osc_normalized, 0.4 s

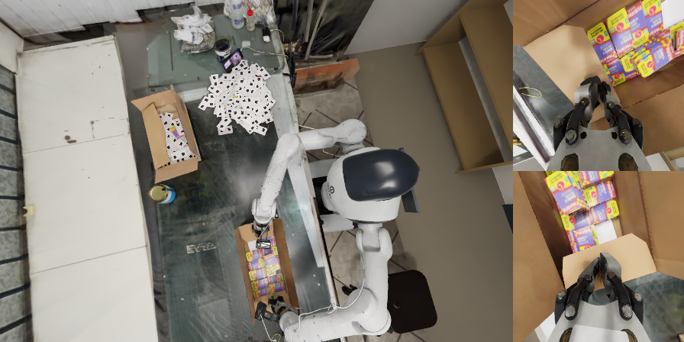R 473 170 153, 14 54 -83, 98 -19 3, 0. L 441 494 152, 27 -19 -94, -35 -93 9, 0. Camera 475 48 1388, -2 -17 -99, -99 12 0

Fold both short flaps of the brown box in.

[0.001, -0.003, 0.067, -0.003, 0.002, 0.002, 1.00, 0.000, 0.000, 0.073, 0.003, 0.005, -0.002, 1.00]
